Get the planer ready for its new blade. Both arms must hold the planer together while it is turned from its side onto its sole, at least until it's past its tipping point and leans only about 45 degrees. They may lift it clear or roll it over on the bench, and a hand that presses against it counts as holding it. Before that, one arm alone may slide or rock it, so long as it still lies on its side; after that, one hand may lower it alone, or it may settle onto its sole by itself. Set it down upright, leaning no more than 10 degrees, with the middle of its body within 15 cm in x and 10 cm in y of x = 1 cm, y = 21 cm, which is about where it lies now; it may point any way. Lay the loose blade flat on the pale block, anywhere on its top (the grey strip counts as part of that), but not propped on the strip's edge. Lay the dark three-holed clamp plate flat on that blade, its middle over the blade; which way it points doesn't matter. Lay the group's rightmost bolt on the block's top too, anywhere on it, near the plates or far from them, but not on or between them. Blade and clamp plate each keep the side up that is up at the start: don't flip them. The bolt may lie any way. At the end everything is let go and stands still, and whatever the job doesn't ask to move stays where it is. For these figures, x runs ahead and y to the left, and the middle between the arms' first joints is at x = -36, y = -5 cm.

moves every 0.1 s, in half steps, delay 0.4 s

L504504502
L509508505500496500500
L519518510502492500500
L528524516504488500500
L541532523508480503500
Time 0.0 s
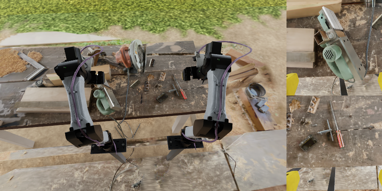C560 R566661368495590544600502507094 L430659363497588546600501504094

L546534532512472503500
L548534536514468504500
L543534542516464504500
L541534543518460504500
L541536545518460504500
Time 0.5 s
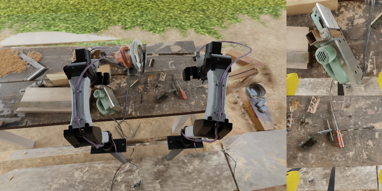C560 R566661368495590544600502507094 L438667366496589545600502506094

L542542548516460504500
L542546550516458504500
L542546548516460504500
L543546546516460504500
L543544544516460504500
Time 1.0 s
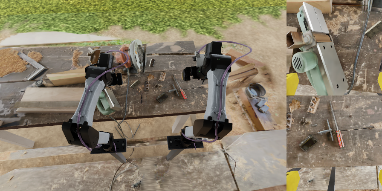C560 R566661368495590544600502507094 L451677373486587548598504521094

L543544542516460504500
L543546540516462504500
L543546542516462504500
L545540542516464504500
L545538544518464504500
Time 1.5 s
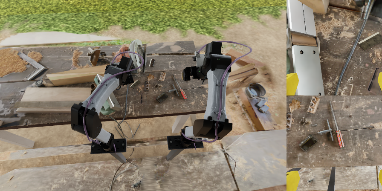C560 R566661368495590544600502507094 L463689380476584548592505538094

L545536544518466504500
L541538539517466506500
L542544537515468506500
L540546533513470506500
L535544529513472506500
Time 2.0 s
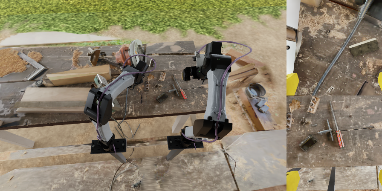C560 R566661368495590544600502507094 L474701387466582546584505554094

L520528521511478507500
L514522516509480507500
L510516515507482509500
L510518513505484509500
L505520505503488510500
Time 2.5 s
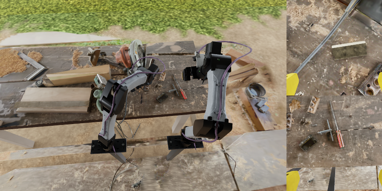C560 R566661368495590544600502507094 L485713394459579545575501566094

L497512496500492512500
L495506495499492512500
L496504500500494512500
L498506502499494512500
L496512498498494514500
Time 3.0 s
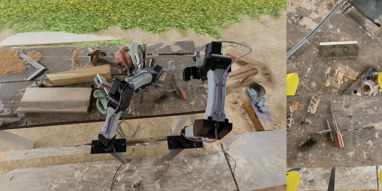C560 R566661368495590544600502507094 L489718397456578545570498572094

L496510498499494512500
L493508495499494512500
L491504495497496512500
L491500495496496514500
L489500495496498514500
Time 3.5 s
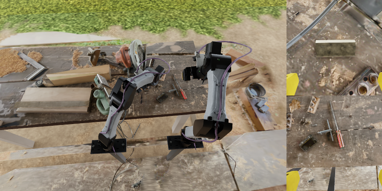C560 R566661368495590544600502507094 L491720399455577545567497574094

L487500492496498514500
L487500490496500514500
L487500490496500514500
L487500490496500514500
L487500490497500512500
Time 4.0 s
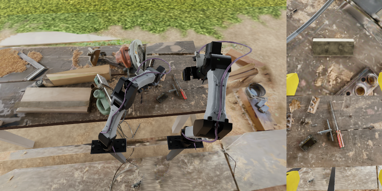C560 R566661368495590544600502507094 L492720399454577544566496575094

L491500495497500508500
L494498497
hold
hold
hold
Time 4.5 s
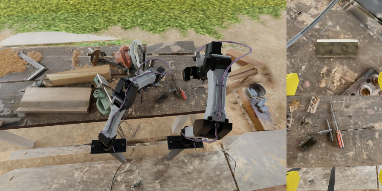C560 R566661368495590544600502507094 L490721398450575543566501575094

hold
L495508511
L487518521
L480526528
L476530533
L474530533
L476528527
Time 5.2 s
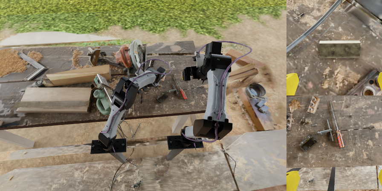C560 R566661368495590544600502507094 L490721398449575543566502575094

L482528518
L484526512
L485526510
L482526512
L480528512
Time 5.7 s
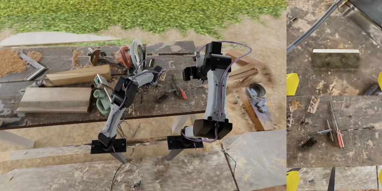C560 R566661368495590544600502507094 L487724403450574544566500575094

L481526510
L485522506
L490518503
L492514501
L492514499
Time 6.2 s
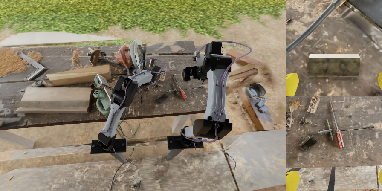C560 R566661368495590544600502507094 L485727405450574544566500575094

L490514499
L490514499
L492512499
L496506501
hold
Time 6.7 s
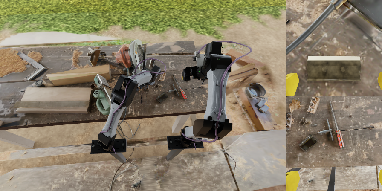C560 R566661368495590544600502507094 L484728406450574544566500575094

L504502499
L502502498
L502502498
hold
hold
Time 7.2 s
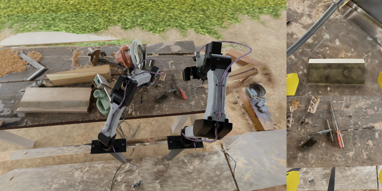C560 R566661368495590544600502507094 L483729406449574544566501575094

hold
L496504500
L490510503
L490514501
L492516503
L498514504
L500516504
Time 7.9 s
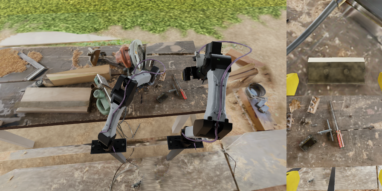C560 R566661368495590544600502507094 L483730405450575543567501575094

L500518502
L498514502
L500508502
L500504502
hold
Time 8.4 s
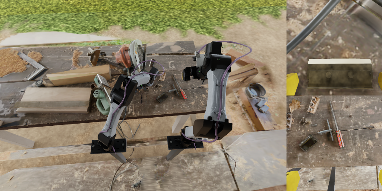C560 R566661368495590544600502507094 L482733405450575543567501575094

hold
hold
hold
L498506500
L498510500
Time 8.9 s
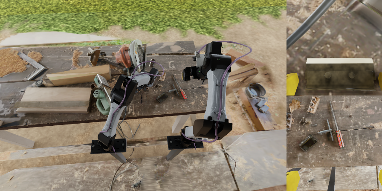C560 R566661368495590544600502507094 L482733406450575544567501575094

L498510500
L498510500
L498510498
L498510498
L498510498
L498510498
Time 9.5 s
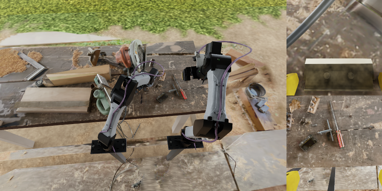C560 R566661368495590544600502507094 L482733406450574544567500575094

L498510498
L498510498
L498508498
L498508498
L499508496
L499508496
L499508496
L499508496498498498460
L500508496498498498460
L500508496496500498460
L500508496496500498460
L500508496496500498460
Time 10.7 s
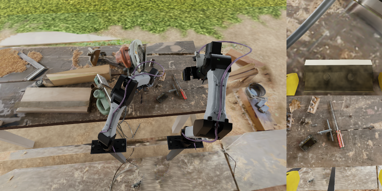C560 R566661368495590544600502507094 L482733406450574545567500575082

L500508496
L499506496
L499506496
L499506496
L499506496
L499506496
L499506496
L499506496
L499506496
L499506496
L499506496
L499506496
L499506496
L501500494
L503492492
L512458483500498502490
L521424474503498504490
L533386466505500507490
L541348465509502509490
L536354482515502506490
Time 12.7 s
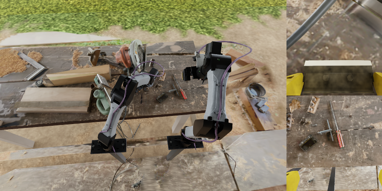C560 R566661368495590544600502507094 L482733406450574545566500575082

L517348490522502505490
L493348489522500505490
L463348489522502505490
L468362496524502503490
L450368494524506503490
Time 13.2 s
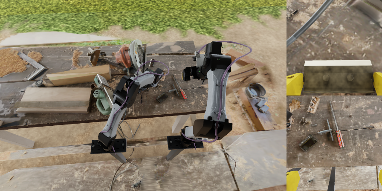C560 R566661368495590544600502507094 L488726399448575540567507574082

L446380499522506505490
L430386495520508504490
L425380501522510501490
L423380500524510499490
L425380501524512499490
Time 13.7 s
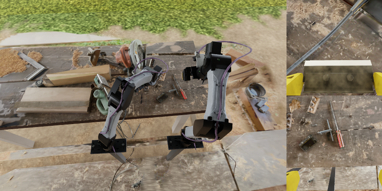C560 R566661368495590544600502507094 L481716394447575540567507574082

L429386501522514499490
L432392497520514499490
L430394497518514498490
L430394495520514499490
L430396495520514499490
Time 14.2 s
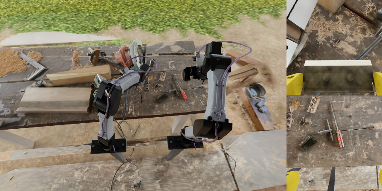C560 R566661368495590544600502507094 L464707390448574542569507572082

L428398495520514499490
L426400497520516501490
L426404497520516501490
L424412498520516502490
L423418502520516502490
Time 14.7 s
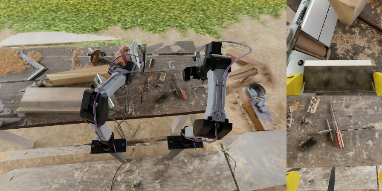C560 R566661368495590544600502507094 L448699386452576543572506569082

L425422507520516502490
L422426510522516503490
L422426514524518505490
L421428516524518505490
L421424518525518507490
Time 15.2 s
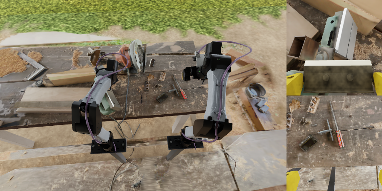C560 R566661368495590544600502507094 L431695383456579543574506567082

L421422520525518509490
L423422521525520509490
L421422522525520511490
L416424526525520513490
L416422530525518513490
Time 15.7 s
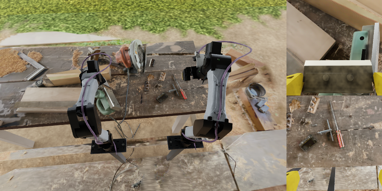C560 R566661368495590544600502507094 L413696381461581543577503564082

L415428534526518515490
L415432536526520517490
L425434537526520519490
L439454537526518519490
L451470540526518521490
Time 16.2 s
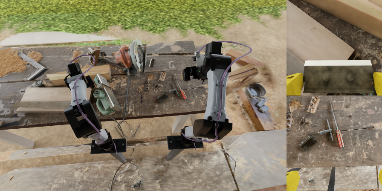C560 R566661368495590544600502507094 L396698379467583544580500561082

L457480537526516521490
L462502531522514519490
L462506531522514519490
L461498535524512521490
L463476538525510523490
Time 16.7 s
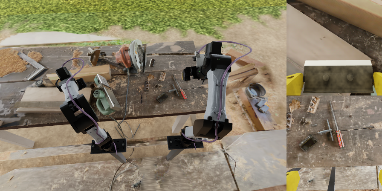C560 R566661368495590544600502507094 L386706379471583547584497555082

L465464540525510525490
L465456540525508525490
L465456538523508523490
L467458534522506521490
L469452534522504521490
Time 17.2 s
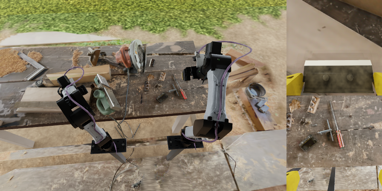C560 R566661368495590544600502507094 L384720378475584548586496551082

L471450535520504521490
L473448535520504521490
L474450533520504521490
L474452531520504521490
L474450529518504520490
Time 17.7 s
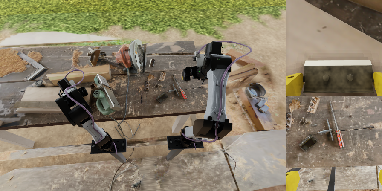C560 R566661368495590544600502507094 L382725379476583550587496549082

L476448527516502518490
L479448526516502518490
L479448526514502518490
L479448524514502516490
L481448524514502516490
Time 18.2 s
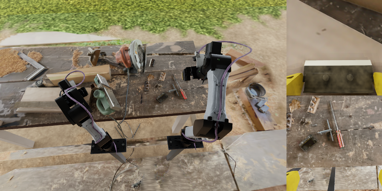C560 R566661368495590544600502507094 L382726380475582552587496548082

L481450524514502516490
L481452522512500514490
L484456518511500511490
L488462515509500509490
L491468511507500507490
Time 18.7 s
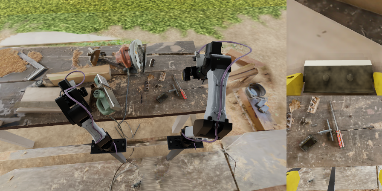C560 R566661368495590544600502507094 L381725381474580553588497548082

L495482507
L498496502
L500504498
L502506498
L502506498
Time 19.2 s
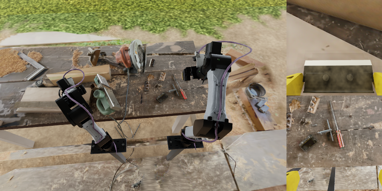C560 R566661368495590544600502507094 L379719383470576558588499547082

L502506498
L502506498
L502504498
L502504498
L502504498
L502504498
L502518500
L502532502
L501542504
L502550502
L504550499
L506544497
L506534497498500498514
L506528497498500500514
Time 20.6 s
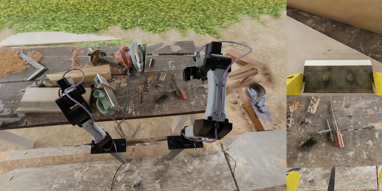C560 R566661368495590544600502507094 L378721384469575558588499548082

L506526497498500498513
L509528493
L511532491495500495500
L513532490495500495500
L513522492495500495500
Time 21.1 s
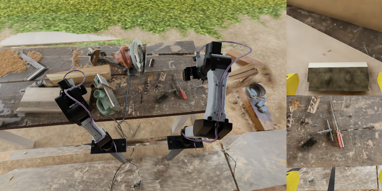C560 R566661368495590544600502507094 L377723385468574559588500548094

L509504493
L504456499
L504420499496500498500
L512376500496504498500
L518342502498508500500
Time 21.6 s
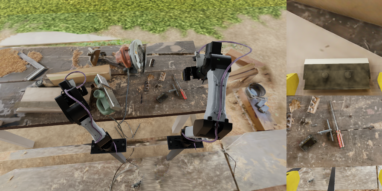C560 R566661368495590544600502507094 L378726384469575558588500547094

L531338496494512497500
L542356485487514492500
L559380479481516490491
L572396473479518487491
L592428471479518487488
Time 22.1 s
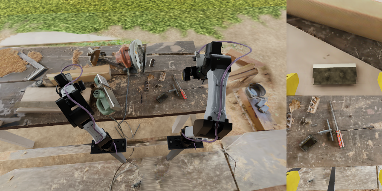C560 R566661368495590544600502507094 L379705386469575559589501546094

L602452472481516488493
L598472474485512490500
L594480477487508492493
L589478479490504497493
L589480481492504497500
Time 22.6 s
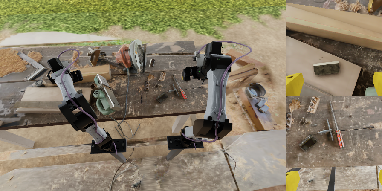C560 R566661368495590544600502507094 L390687387478580556593501536079

L591484481492504497494
L587490479492502497494
L585494478490500497500
L586494476490500497493
L585492478490500497493
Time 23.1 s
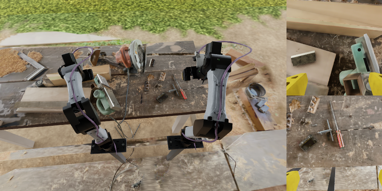C560 R566661368495590544600502507094 L409685388486584553597500526070

L581490478490500497500
L579496480490500497494
L579496482492498499494
L574498487494498499500
L572508491492498499500
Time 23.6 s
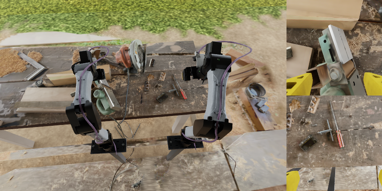C560 R566661368495590544600502507094 L429686388491587549598500519061

L567520494492498499500
L563530498490498499500
L564536502490500501500
L564540504490500501500
L566540506492500501500
